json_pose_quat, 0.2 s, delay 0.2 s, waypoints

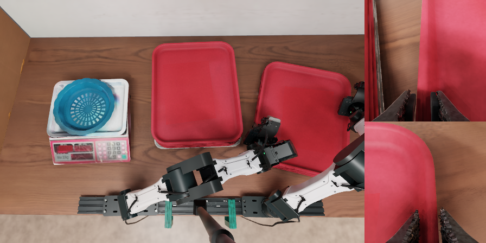R 398 -590 75, 69 -30 -66, -26 -95 16, 15. L 291 -221 72, 82 -12 -56, -25 -95 -17, 13. Camera 32 45 916, 31 2 -95, 1 -100 -2
{"right": {"position": [0.398, -0.590, 0.075], "rotation": [0.127, 0.907, -0.087, 0.392], "gripper": 0.015}, "left": {"position": [0.291, -0.221, 0.072], "rotation": [0.017, -0.869, 0.154, -0.470], "gripper": 0.013}}

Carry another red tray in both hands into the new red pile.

{"right": {"position": [0.398, -0.589, 0.064], "rotation": [0.124, 0.906, -0.079, 0.397], "gripper": 0.000}, "left": {"position": [0.293, -0.222, 0.060], "rotation": [0.023, -0.862, 0.148, -0.485], "gripper": 0.000}}
